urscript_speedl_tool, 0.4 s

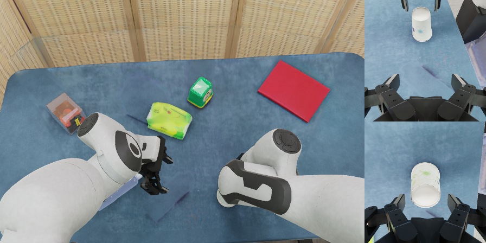R 155 1005 349, -24 97 2, -13 -1 -99, 70. L -46 968 364, 54 84 -7, -13 0 -99, 85. Camera 1121, 0 87 49, 100 0 0

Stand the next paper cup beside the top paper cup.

speedl(in_tool([0.000, -0.002, 0.011, 0.00, 0.00, 0.00]), a=5) # right
rq_move(45) # right
speedl(in_tool([0.000, 0.000, 0.000, 0.00, 0.00, 0.00]), a=5) # left
rq_move(0) # left
